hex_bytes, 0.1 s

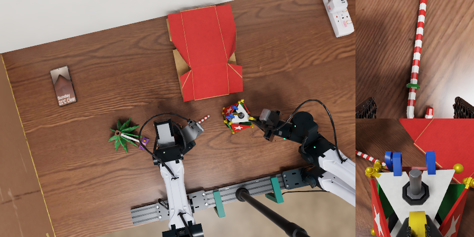R 274 923 114, -80 48 36, 41 0 91, 10. L 28 959 63, 35 87 35, 64 5 -76, 57. Camera 1043, 0 99 13, 100 0 0

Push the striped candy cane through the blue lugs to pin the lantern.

800800800800800800FFF7A08317F17A87DC80260D
